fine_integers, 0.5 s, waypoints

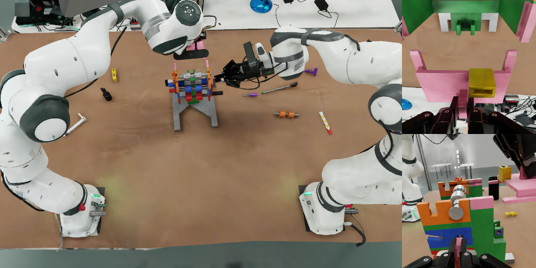R 446 -70 290, -12 95 -27, 99 10 -7, 10. L 572 47 370, 49 5 -87, -11 99 0, 13. Camera -177 3 1172, 39 0 -92, -1 -100 0
44600,-6993,29021,-13503,-14193,-9367,952,57152,4709,37002,-1429,26215,326,1296

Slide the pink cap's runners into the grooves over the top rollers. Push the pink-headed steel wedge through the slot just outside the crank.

44967,-7044,28765,-13454,-14194,-9503,1,57089,4783,36995,-1400,26203,330,1
